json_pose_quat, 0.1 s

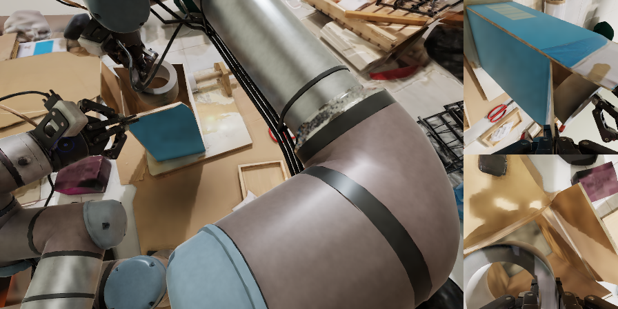R 482 268 350, 5 13 -99, 25 96 14, 20. L 335 246 365, 73 -49 -48, 65 28 70, 3. Camera 72 -1 760, 42 4 -91, 4 -100 -3
{"right": {"position": [0.482, 0.268, 0.350], "rotation": [0.015, 0.127, 0.989, 0.068], "gripper": 0.020}, "left": {"position": [0.335, 0.246, 0.365], "rotation": [0.503, 0.594, 0.622, 0.084], "gripper": 0.003}}

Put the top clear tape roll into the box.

{"right": {"position": [0.483, 0.268, 0.240], "gripper": 0.000}, "left": {"gripper": 0.000}}
